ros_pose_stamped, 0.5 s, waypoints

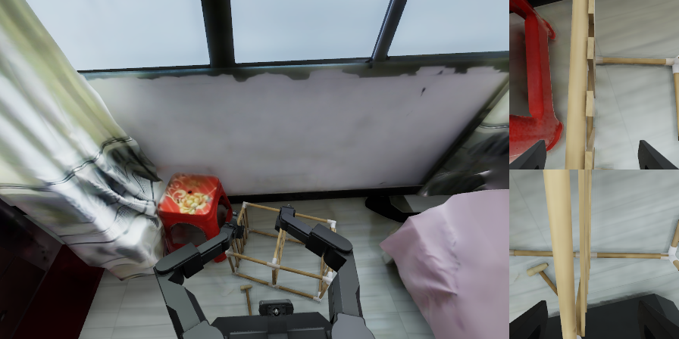R 541 -122 392, -7 -1 -100, -29 -96 3, 61. L 583 142 376, 56 -18 -81, -29 -96 2, 61. Camera -62 58 1528, 69 -2 -73, -5 -100 -1
right_pose: {position: {x: 0.5411, y: -0.1216, z: 0.3920}, orientation: {x: 0.989, y: -0.147, z: -0.034, w: 0.011}}
right_gripper: {position: 0.0611}
left_pose: {position: {x: 0.5825, y: 0.1422, z: 0.3755}, orientation: {x: 0.940, y: -0.137, z: 0.307, w: 0.053}}
left_gripper: {position: 0.0612}

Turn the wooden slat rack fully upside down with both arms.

right_pose: {position: {x: 0.5522, y: -0.0980, z: 0.3976}, orientation: {x: 0.985, y: -0.157, z: -0.065, w: 0.027}}
right_gripper: {position: 0.0615}
left_pose: {position: {x: 0.5828, y: 0.1570, z: 0.3771}, orientation: {x: 0.934, y: -0.138, z: 0.324, w: 0.056}}
left_gripper: {position: 0.0617}
